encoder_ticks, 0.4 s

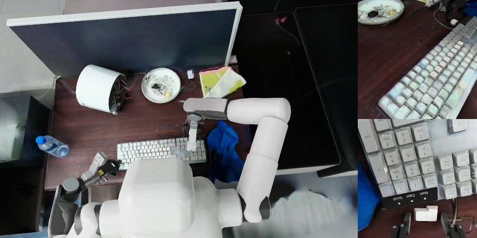R joints 94 28 -129 -94 -5 -11 53, 375 -116 19, 0 -1 -100, 22 97 0, 48. L joints 54 34 -22 -118 -10 8 -48, 246 250 33, 49 -57 -65, -76 -65 0, 0. Camera 5 -33 1188, 35 -2 -94, -9 -100 -2
3123,2362,579,979,1995,1920,2647,48,2664,2437,1796,702,1935,2143,1501,0

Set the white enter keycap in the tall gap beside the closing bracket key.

3101,2371,596,983,1982,1920,2653,30,2664,2437,1796,702,1935,2143,1501,0
